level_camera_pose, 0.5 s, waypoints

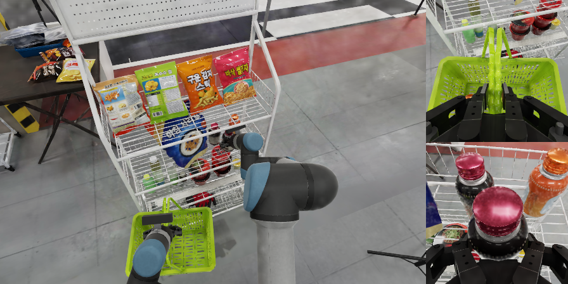R 80 915 798, -28 72 63, 91 -1 42, 63. L -172 864 333, -5 81 58, 99 -1 10, 19. Camera 1634, 0 76 66, 100 0 0
R520729449472572563591499542063 L457716333495581558599499510019

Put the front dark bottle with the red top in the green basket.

R502729405455582535556495583023 L457716333495581558599499510000
